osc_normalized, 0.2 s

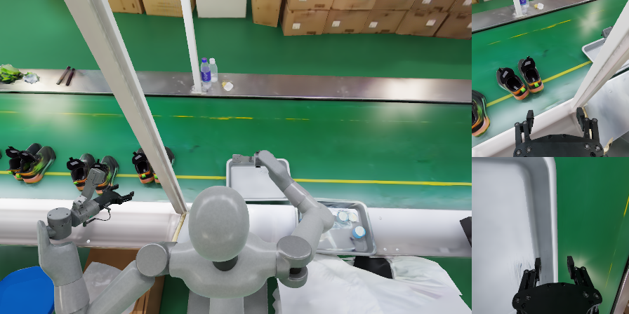R 596 -140 57, 52 5 -85, 85 4 53, 43. L 253 415 346, 73 -33 -60, -39 -92 3, 70. Camera -155 -31 1253, 54 1 -84, 3 -100 1

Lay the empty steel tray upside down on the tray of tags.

[0.016, -0.006, 0.006, -0.008, -0.002, 0.002, -0.26, 0.000, 0.000, 0.000, 0.000, 0.000, 0.000, -1.00]
